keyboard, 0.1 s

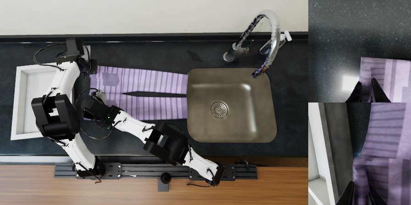R -333 850 177, -74 64 21, 65 76 -4, 11. L -341 855 396, -9 93 35, 100 9 1, 11. Camera 915, -3 97 24, 100 3 0

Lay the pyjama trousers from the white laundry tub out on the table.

R> a2 f2 x11 L> a2 f2 x11
